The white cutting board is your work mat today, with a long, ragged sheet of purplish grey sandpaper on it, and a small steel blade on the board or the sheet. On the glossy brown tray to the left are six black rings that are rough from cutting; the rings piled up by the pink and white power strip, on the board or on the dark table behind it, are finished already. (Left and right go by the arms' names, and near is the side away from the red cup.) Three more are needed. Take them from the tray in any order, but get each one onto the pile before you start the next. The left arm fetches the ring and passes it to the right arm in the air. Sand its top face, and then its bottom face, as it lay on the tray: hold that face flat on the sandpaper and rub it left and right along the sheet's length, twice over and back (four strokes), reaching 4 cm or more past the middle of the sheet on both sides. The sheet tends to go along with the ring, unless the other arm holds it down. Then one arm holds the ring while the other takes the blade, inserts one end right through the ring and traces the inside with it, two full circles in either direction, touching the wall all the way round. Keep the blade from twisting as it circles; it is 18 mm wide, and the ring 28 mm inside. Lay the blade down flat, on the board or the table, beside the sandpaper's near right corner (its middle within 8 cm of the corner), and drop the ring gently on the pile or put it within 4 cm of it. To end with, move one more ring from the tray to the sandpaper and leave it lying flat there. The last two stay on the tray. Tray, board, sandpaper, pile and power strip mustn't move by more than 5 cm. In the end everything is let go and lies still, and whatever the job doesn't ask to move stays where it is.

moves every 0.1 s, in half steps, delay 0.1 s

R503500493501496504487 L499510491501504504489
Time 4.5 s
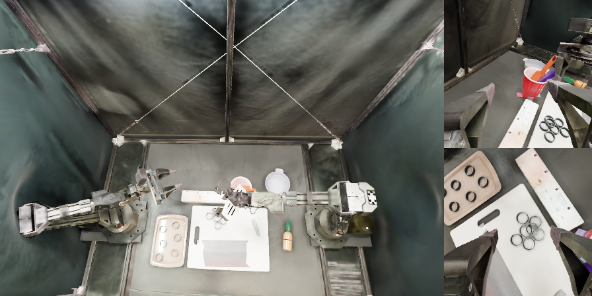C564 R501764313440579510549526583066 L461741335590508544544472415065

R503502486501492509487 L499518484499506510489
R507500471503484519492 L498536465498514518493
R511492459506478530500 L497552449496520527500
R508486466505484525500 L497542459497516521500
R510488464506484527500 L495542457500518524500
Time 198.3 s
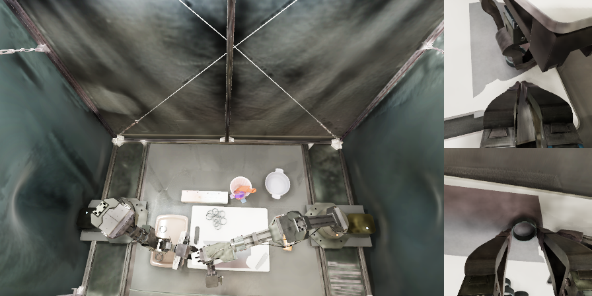C564 R492802266503600501401503489031 L485802265586549486485498401000

R501504523497502507490 L495510503
R514506524498502508490 L495510503
R532506527 L494510502
R551506529 L494510502
R561508529 L495510503
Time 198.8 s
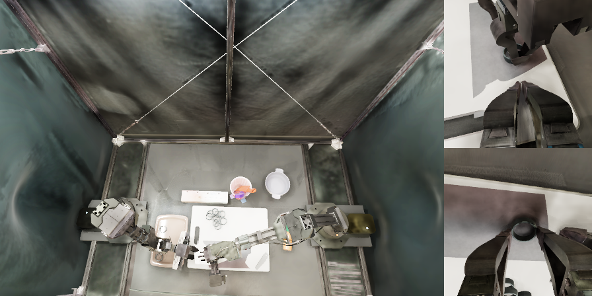C564 R495801267498600499401498489031 L485802265586549486485498401000

R563506525 L495510503
R564506524 L494510502
R564506524 L494510502
R567506520 L494510502
R566506519 L494510502
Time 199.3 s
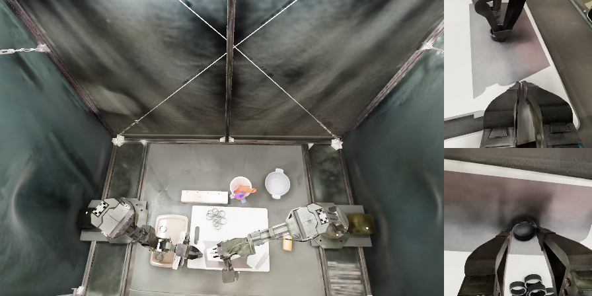C564 R507801270498600500401498489031 L485802265586549486485498401000

R563506515 L494510502
R563506515 L494510502
R552506513 L494510502
R544506511 L494510502
R521502510 L494510502
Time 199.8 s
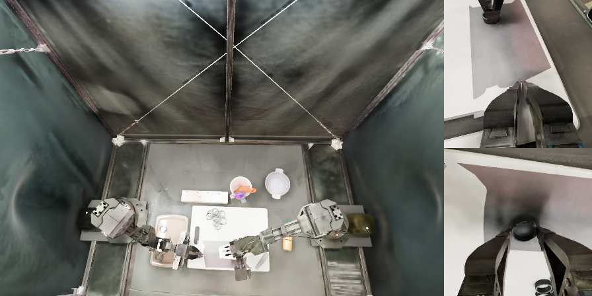C564 R519801272498600500401498489031 L485802265586549486485498401000

R504498507 L494510502
R483498504 L494510502
R468498502 L494508502
R452498501 L494510502
R436496497 L494510502
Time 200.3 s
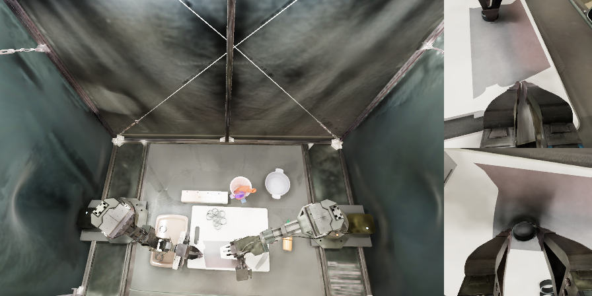C564 R520801272502600501401502489031 L485802265586549486485498401000

R430498499 L494510502
R426498501499502506490 L494508502
R426498501499502506490 L494508502
R427498503497502507490 L494510502
R427498506497502507490 L494510502
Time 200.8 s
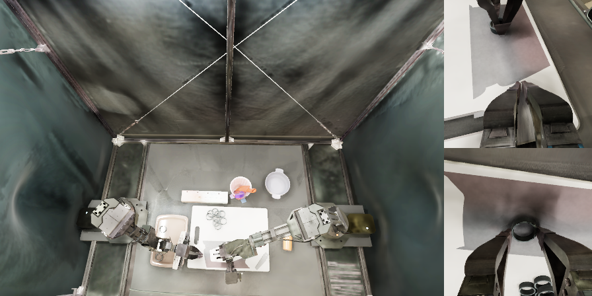C564 R510801269503600501401503489031 L485802265586549486485498401000

R425496507497502507490 L497508502
R426498509500502507490 L494508502
R433498511500502507490 L495508503
R444496514498502508490 L495508503
R451498516497502507490 L495508503
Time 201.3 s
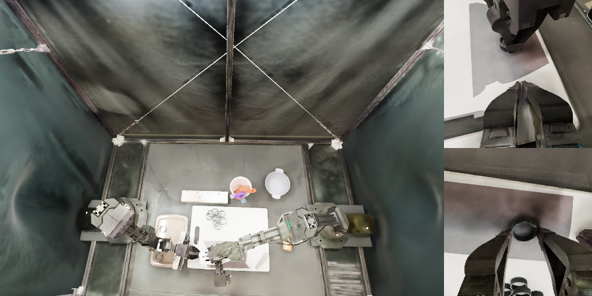C564 R499801267503600501401503489031 L485802265586549486485498401000

R453498517497502507490 L495508503
R456498517499502506490 L495508503
R459498518500502507490 L495508503
R500500500500500500490 L495508503
R500500500 L495508503
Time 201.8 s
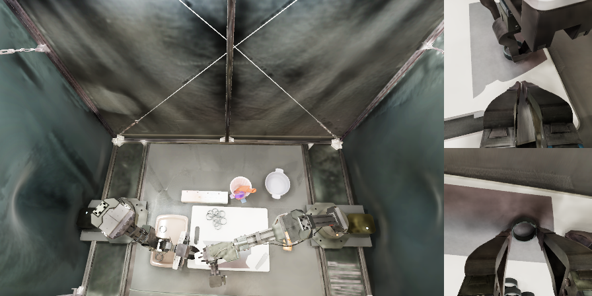C564 R495802266504600500401504488031 L485802265586549486485498401000

L495508503
L495508503
L495508503
R496500501499500506490 L495508503
R491500501498502508490 L495508503
R482498498498502508490 L495508503
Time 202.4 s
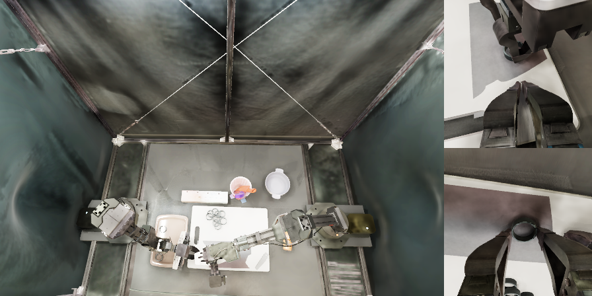C564 R495802266502600500401503488031 L485802265586549486485498401000

R474498498 L495508503
R476498497 L495508503
R473496499 L495508503
R468496500 L495508503
R466496499499500506490 L495508503
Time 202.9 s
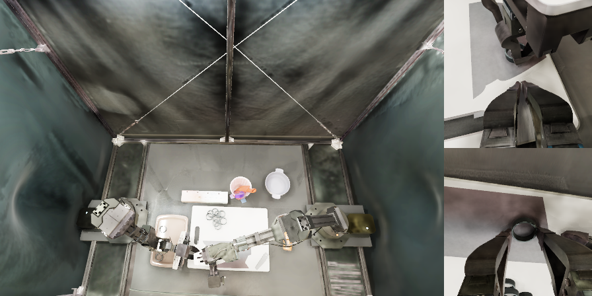C564 R494802266503600501401503489031 L485802265586549486485498401000

R469496501499500506490 L495508503
R472496502499500506490 L495508503
R472498502498500508490 L495508503
R473498503498502508490 L495508503
R476498504498502508490 L495508503
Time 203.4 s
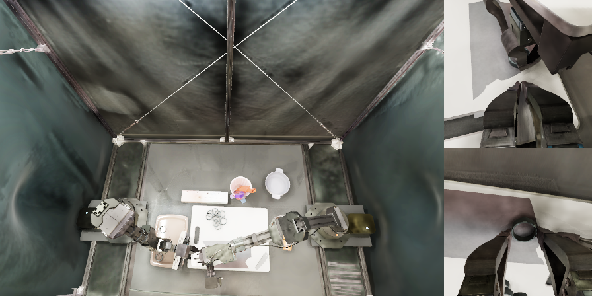C564 R492802265503600501401503489031 L485802265586549486485498401000

R479498505497500507490 L495508503
R481498503499500506490 L495508503
R482498505499500506490 L495508503
R482498505499500506490 L495508503
R482498505498500508490 L495508503
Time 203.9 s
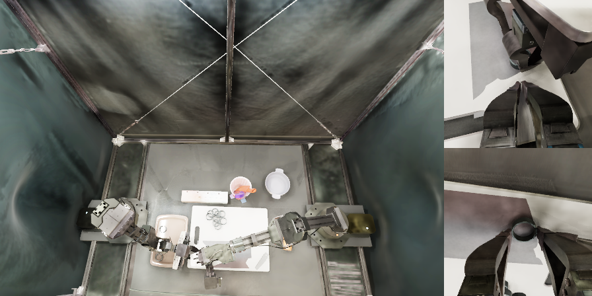C564 R491802265503600501401503489031 L485802265586549486485498401000

R482500505498500508490 L495508503
R483500507499500506490 L495508503
R484498506499500506490 L495508503
R486500507 L495508503
R484500506 L495508503
R484500506 L495508503
R484500506 L495508503
R486498504 L495508503
R486498504 L495508503
R486498504 L495508503
R487500506 L495508503
R487500506 L495508503
R484500506 L495508503
R484500506 L495508503
R490502507 L495508503
R494502506 L495508503
R507502507499500506490 L495508503
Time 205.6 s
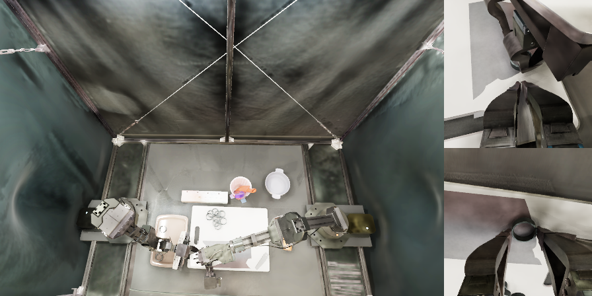C564 R491802265502600500401502489031 L485802265586549486485498401000

R521506510 L495508503
R541504514 L495508503
R556504515 L495508503
R563506515 L495508503
R565506514 L495508503
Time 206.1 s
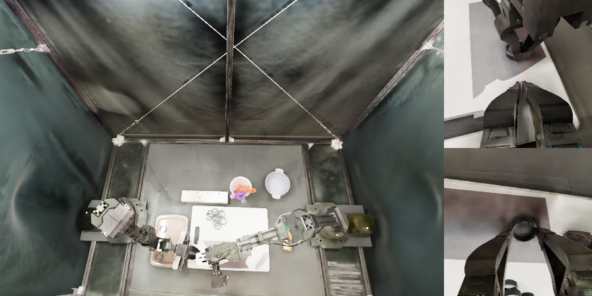C564 R497801266499600500401499489031 L485802265586549486485498401000

R565506514 L495508503
R567506513 L495508503
R567506513 L495508503
R567506513 L495508503
R565506514 L495508503
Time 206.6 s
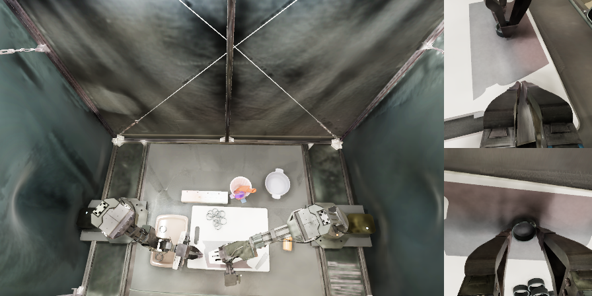C564 R509801267499600500401499489031 L485802265586549486485498401000

R562506514 L495508503
R552506513 L494508502
R544506511 L494508502
R528508510 L493508504
R516506509 L493508504
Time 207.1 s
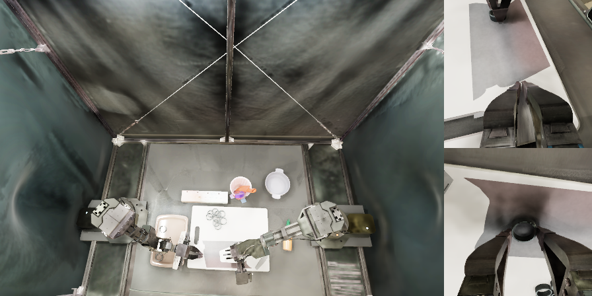C564 R519801269499600500401499489031 L485802265586549486485498401000

R512496507 L494498502
R510486508 L494486502
R505468511498502504490 L494474506
R495454511495502513490 L498460508502500499500
R482446517491504530490 L508454516499498491540
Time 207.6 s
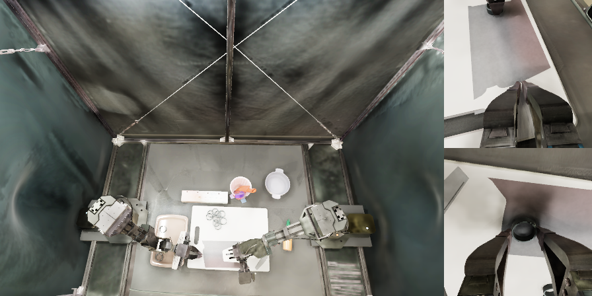C564 R523801269501600500401501489031 L484801265584552486485499401000

R472448523487506542490 L514456524498496487540
R467450530486506551490 L520458533499494484540
R465450533485506553490 L523456538499492481522
R466450535486506555490 L523454538498492479509
R469452536488506554490 L523454538498492479500
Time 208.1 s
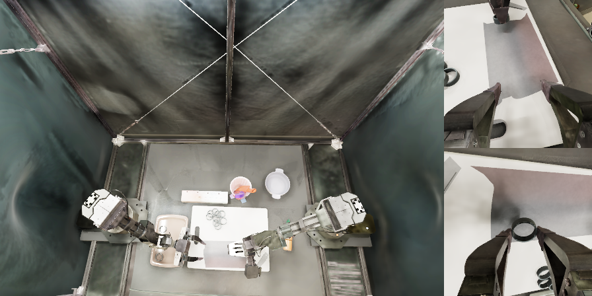C564 R521794272474596492404474492031 L488794269589545488487499401050

R467450537489508556490 L523454538498492479500
R467450537491508554490 L523454538497492481500
R467448537492508556490 L522454536497494481500
R469450540494508555490 L523452538498494479500
R469448540494508555490 L523452538498494479500
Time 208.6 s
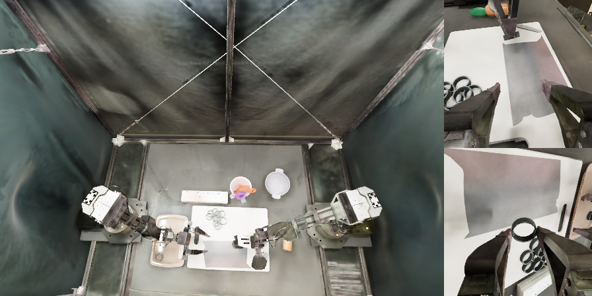C564 R518787278442580487419441498031 L493786276594534492492499400051

R470446542495510554490 L522452536497492478500
R470444542496510555490 L522452536497492478500
R471444543496512555490 L523452535498494479500
R472444545498512554490 L525452537498494479500
R474446544500510553490 L526448535499494477500
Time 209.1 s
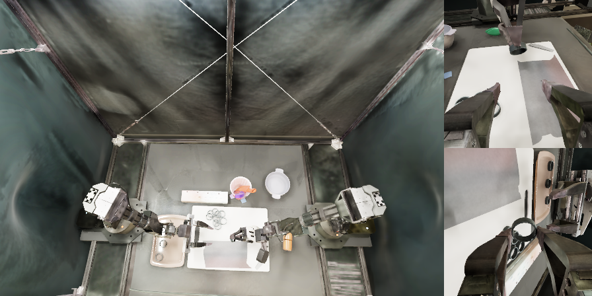C564 R515779284416553488446416503031 L497780284597523496496498400051

R475448546502512554490 L528446534499494477500
R475450546504512553490 L528448534499494477500
R478450546504512553490 L528450534499494477500
R478450546504512553490 L526452535500494478500
R483456543504512545490 L523456528499494481500
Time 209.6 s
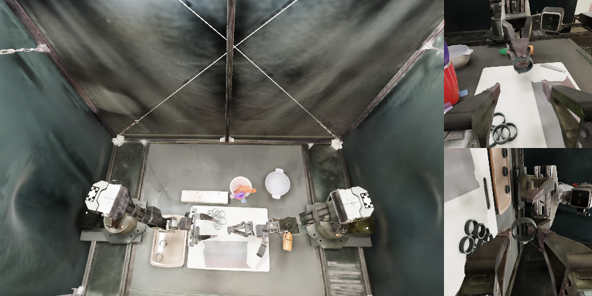C564 R511772291402520495480402504031 L502771290600510499499498400051

R487460535504510538490 L518464524499496484500
R491470526504506524490 L513472515499498488500
R495478521502504513490 L509478511499498491500
R494482516501504509490 L506482506500498493500
R495484513500504507490 L507484503500500493500
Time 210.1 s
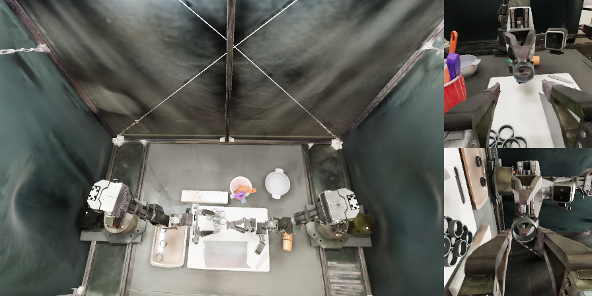C564 R510768294400503499497400502031 L504768294600504501501498400051

R495484511500502507490 L505484504498498494500
R493482512500502507490 L505484504498498494500
R495486511 L502488503
R496488508 L501490502
R497494502 L501492502
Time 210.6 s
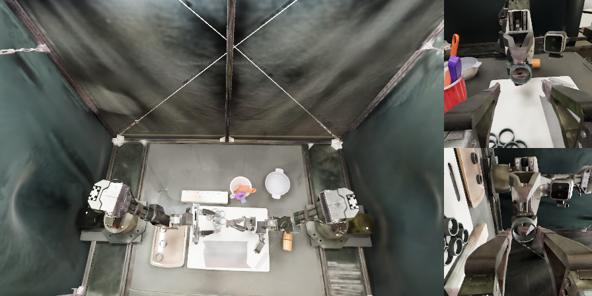C564 R510767296400501500499400502031 L505767294600502501502497400051

R498496501 L501492502
L500496500
hold
hold
hold
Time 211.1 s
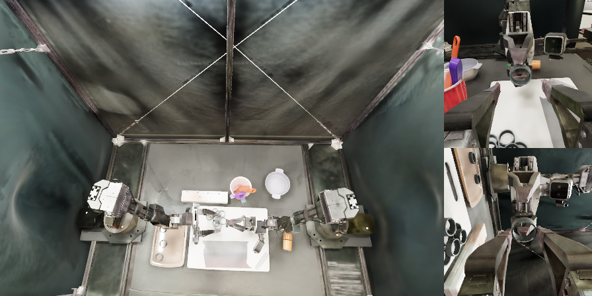C564 R509767296400500500500400502031 L505766294600501502502497400051

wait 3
L510502501
L519502499
L522506500
L514510500
L513512501
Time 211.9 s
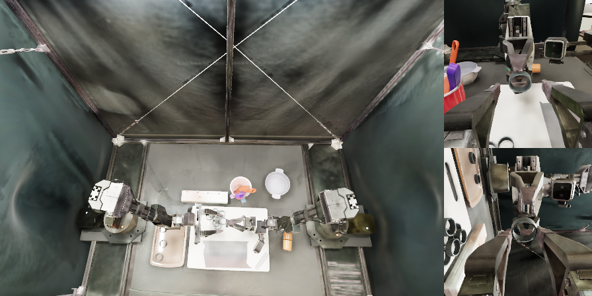C564 R509767296400500500500400502031 L507765294600500502502497400051

L514512500
L517512500
L518512502
L513510501
L507512500
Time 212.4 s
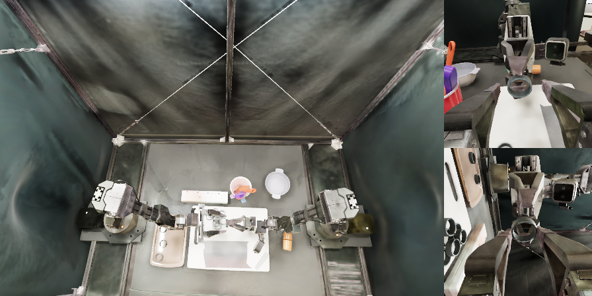C564 R509767296400500500500400502031 L511765294600500502502497400051

L503510501
L503510501
L501510502
L501508502
L501508502
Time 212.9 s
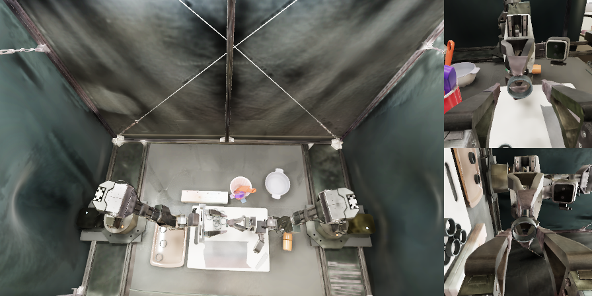C564 R509766296400500500500400502031 L511766294600500502502497400051

L500506500
hold
hold
hold
L500498500500500500463
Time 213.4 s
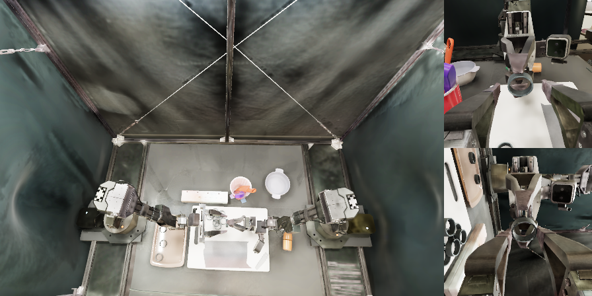C564 R509766296400500500500400502031 L511767294600501502502497400051

L500498500500500500463
L500500500500500500475
L500500500500500500484
L500500500500500500484
L500500500500500500484
R500500500500500500514
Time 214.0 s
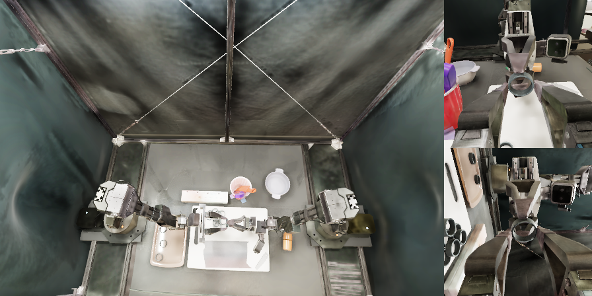C564 R509766296400500500500400502031 L511767294600501502502497400031

R500500500500500500513
R500498500500500500510
hold
hold
hold
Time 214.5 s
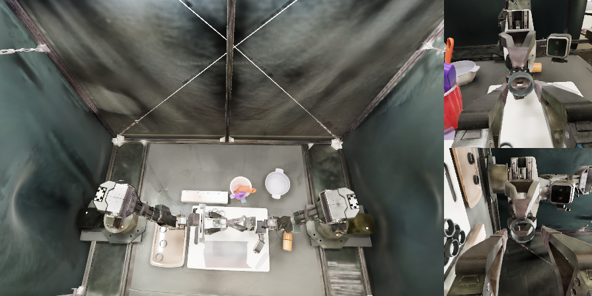C564 R509766296400500500500400502042 L511767294600501502502497400031

R512504499
R524502500
R545506499496500498500 L499502498505502504490
R557508495493500497500 L498506494508502509490
R549516487483498492500 L493510490517506518490
R535524474472496487500 L490514485523510523490
R525532469463496484460 L488516482528512527490
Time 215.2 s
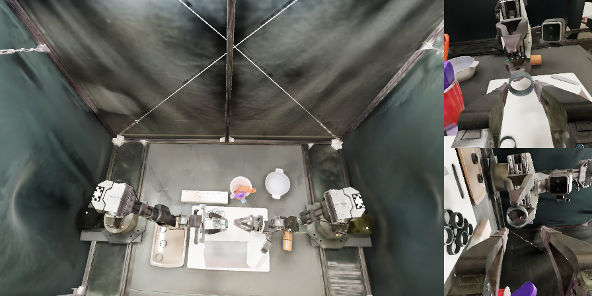C564 R517767296400502500498401510042 L511769293600509500500504400031

R522538468459498482460 L485520481532514529490
R521540467458498480472 L484520477532516529490
R521540467458498480492 L487520473530518530490
R521540467459500479500 L489520473530520530490
R524540467459502479500 L489518473531522528490
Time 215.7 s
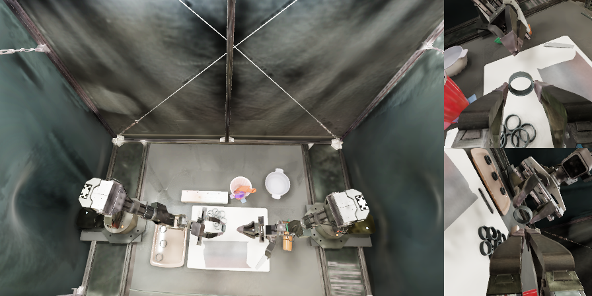C564 R520773290401513497487410542000 L508776289594533494485526404031

R523540466459502479500 L488518475531522528490
R523542466459502479500 L489516476528522527490
R522542468459504479500 L489516476528524527490
R524542467459504479500 L489516476528526527490
R524542467461506478500 L489514476528526527490
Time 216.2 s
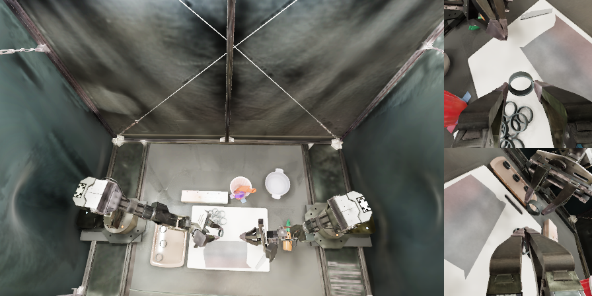C564 R523780284403524494478432570000 L505782285583555489462541417031

R524544467461506478500 L489514476525526527490
R524544467461508478500 L490512475522526526490
R524546467463508477500 L492512477522526526490
R524546467463508477500 L490518478526528528490
R524546467463510477500 L488522479526530528490
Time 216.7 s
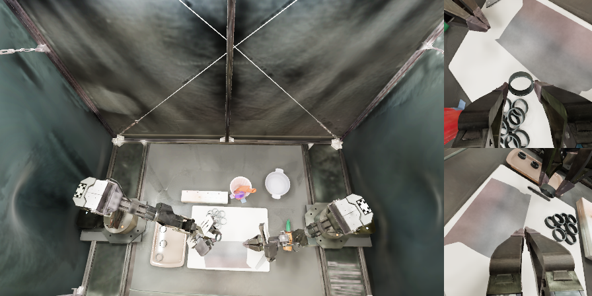C564 R527788277407536490476462589000 L502787281567573487438545436031

R521544467464512476500 L488522479525532529490
R519542463464512476500 L488520479522532529490
R518542466466512477500 L488520479520530530490
R516538470469512480500 L487520477519530528490
R512536478481508486500 L487518477519532528490
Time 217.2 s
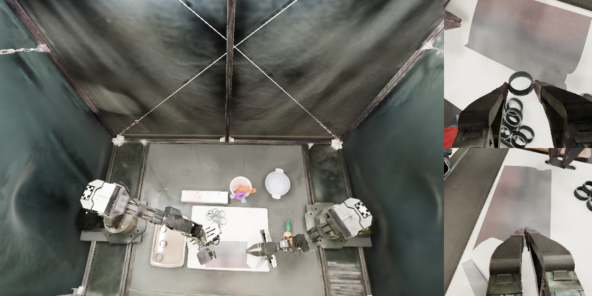C564 R531796271413547488483494598000 L498792278545588488416538462031

R510536483489504491500 L488518479519532528490
R508534490497500495500 L489516481518532531490
R504530495 L491516480517532529490
R503524493 L488516479516532530490
R503518493 L488516479516532530490
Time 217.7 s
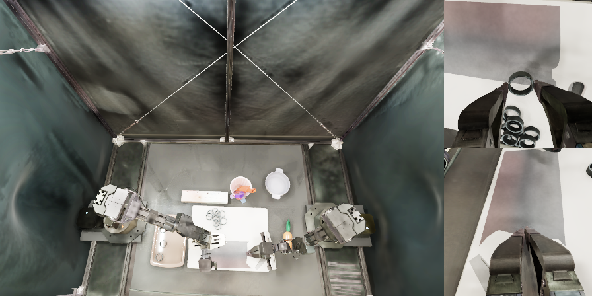C564 R532801269415550488487503599000 L495797275522597493403521488031

R506514494 L489514481515530529490
R507512496 L491514482512528525490
R507514496 L492514488508520519490
R508514497 L494514492503512512490
R507512496 L498510494502506506490
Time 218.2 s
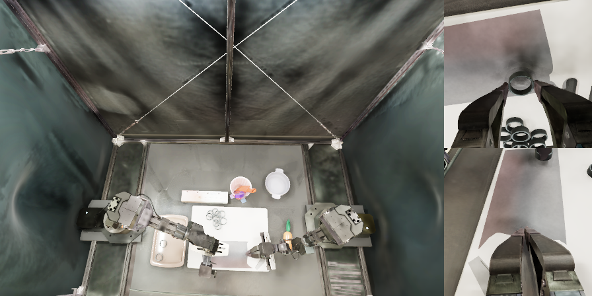C564 R532802269414549487487503599000 L493801272502600500400502508031

R507512496 L500508493
R507512496 L501508494
R507510496 L499508496
R508510497 L499504496
R508510497 L498508494
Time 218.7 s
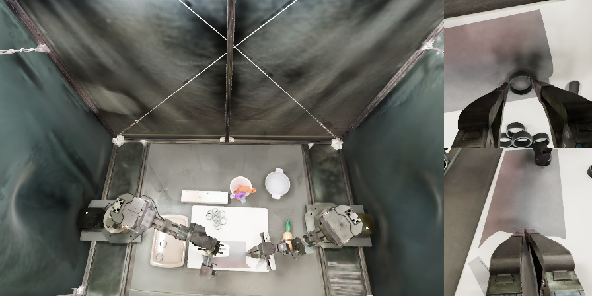C564 R532802269414549487487503599000 L493803272500600501400500509031

R507510496 L497508495
R507510496 L497506495
R508510497 L497506495
R508510497 L497506495
R507510496 L497506495
R507510496 L497506495
R507510496 L497506495
R508510497 L497506495
R508510497 L497506495
R507510496 L497506495
R507510496 L497506495
R508510497 L497506495
R508510497 L497506495
R507510496 L504502495
R507510496 L508498494
R508510497 L522498493
R508510497 L535498491
R508510497 L542498491
R507510496 L548498492
